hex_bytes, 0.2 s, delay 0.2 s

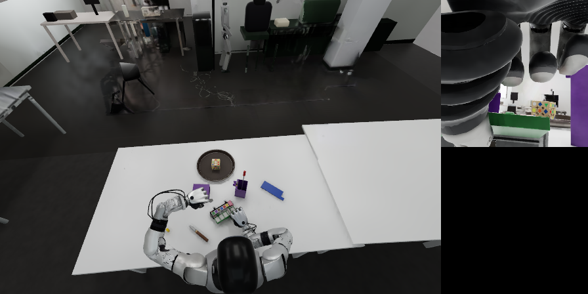R 36 1022 361, -45 69 57, 38 72 -58, 35, tips -8 -77 132, -9 -125 132, 4 -79 86, 19 -84 84, 33 -87 74. L -83 820 337, 27 95 15, 87 -31 38, 30, tips -12 75 135, -14 118 134, -1 79 85, 14 83 83, 28 83 77. Camera 1062, -1 77 64, 100 2 0

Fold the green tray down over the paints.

8067907BD80D8007FD8988008008008008008008008008008008008008008008008008008008008008009EA800800800800800800800800800800800800800800800
